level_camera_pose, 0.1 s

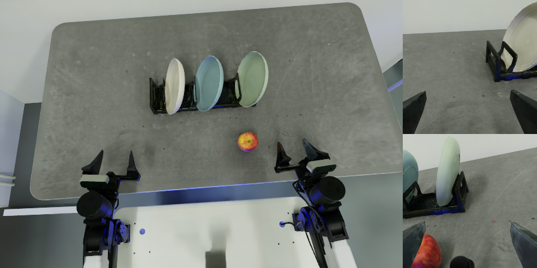R 276 720 189, -23 24 94, 96 24 17, 88. L -273 717 157, 2 23 97, 100 1 -3, 88. Camera 853, -1 96 30, 100 1 0
R569680297477524594596524517088 L432679289502523597600501497088

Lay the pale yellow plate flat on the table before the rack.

L436677294511528596599500489079
